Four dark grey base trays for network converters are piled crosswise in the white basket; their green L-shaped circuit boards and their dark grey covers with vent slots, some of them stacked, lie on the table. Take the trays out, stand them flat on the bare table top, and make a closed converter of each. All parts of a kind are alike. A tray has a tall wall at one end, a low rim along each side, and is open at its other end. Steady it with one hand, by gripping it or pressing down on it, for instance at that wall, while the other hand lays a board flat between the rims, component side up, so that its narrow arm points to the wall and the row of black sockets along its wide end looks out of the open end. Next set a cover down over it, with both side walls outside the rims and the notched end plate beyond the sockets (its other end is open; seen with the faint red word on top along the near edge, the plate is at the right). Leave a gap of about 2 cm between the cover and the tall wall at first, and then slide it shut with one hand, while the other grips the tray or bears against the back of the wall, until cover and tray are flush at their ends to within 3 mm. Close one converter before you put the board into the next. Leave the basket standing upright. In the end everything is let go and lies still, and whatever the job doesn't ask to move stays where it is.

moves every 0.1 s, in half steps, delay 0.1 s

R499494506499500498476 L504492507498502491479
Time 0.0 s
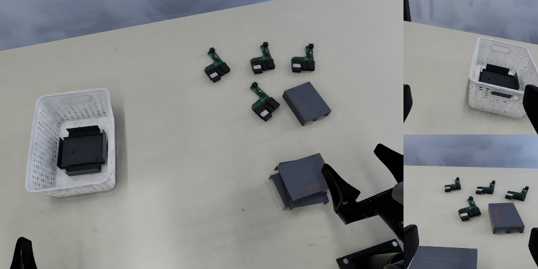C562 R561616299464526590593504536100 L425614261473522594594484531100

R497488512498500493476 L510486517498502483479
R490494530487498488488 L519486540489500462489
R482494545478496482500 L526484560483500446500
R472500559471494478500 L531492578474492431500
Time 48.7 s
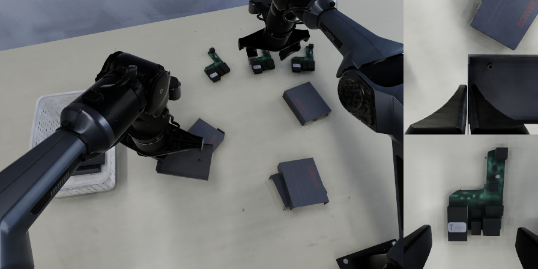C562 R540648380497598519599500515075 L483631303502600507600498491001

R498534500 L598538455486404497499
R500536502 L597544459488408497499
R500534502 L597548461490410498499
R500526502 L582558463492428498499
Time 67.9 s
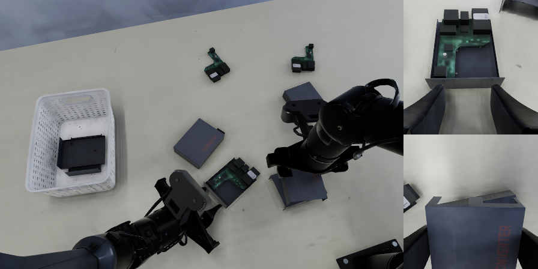C562 R547641302498600506600502506074 L505654291561561551565498424040

R417470516514588526490
R413484517509594529490
R410496520507592535490
R410506520505588536490
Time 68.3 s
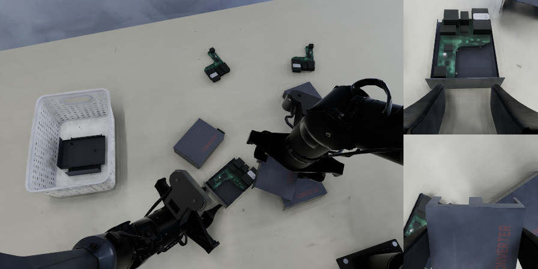C562 R535637304491598515590515460074 L505654291561561551565498424040

R428528514501568529490
R444544510499550520490
R465544507498526510490
R480542505497512503490
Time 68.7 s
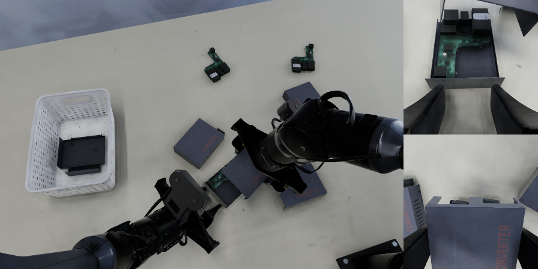C562 R524642306484597521567526430074 L505654291561561551565498424040

R489526501498504501490
R492516498498504501490
R495508497
R495504497
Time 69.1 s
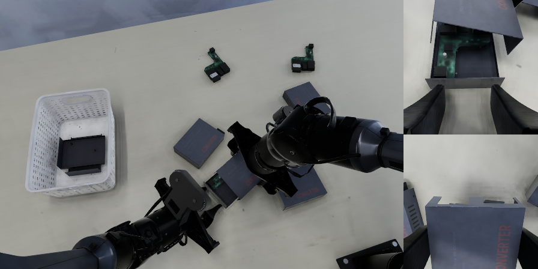C562 R523646307484597520564526428074 L505654291561561551565498424040

R497504497
R496504499
R498504500
R498504500
R498504500
R496502499
R497502497
R496502499
hold
R500504502
R502508507500498500490
R500516506
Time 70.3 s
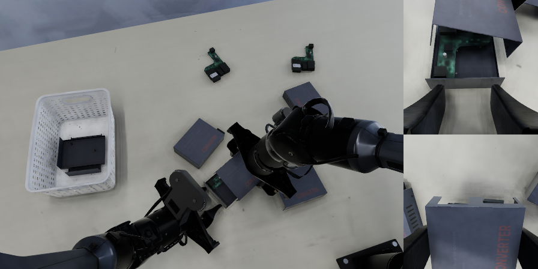C562 R522646306484597520564526427074 L505654291561561551565498424040

R501524504
R501526504496500499490
R501528504
R499520506494500499490
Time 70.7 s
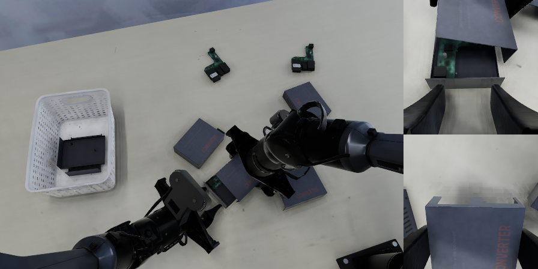C562 R522650307485597519565525428074 L505654291561561551565498424040

R494512509495500497490
R493506511495502497490
R490500514493502496490
R493500511491502494490
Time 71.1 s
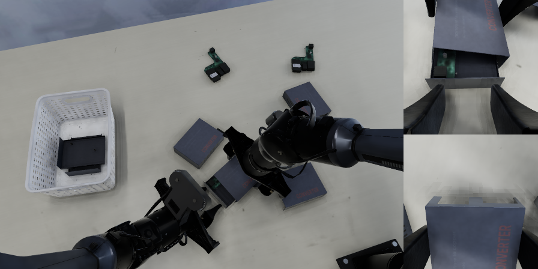C562 R521652308486597518566523428074 L505654291561561551565498424040

R496502509490502491490
R496502507488502491490
R497502505487502488490
R499504506485502488490
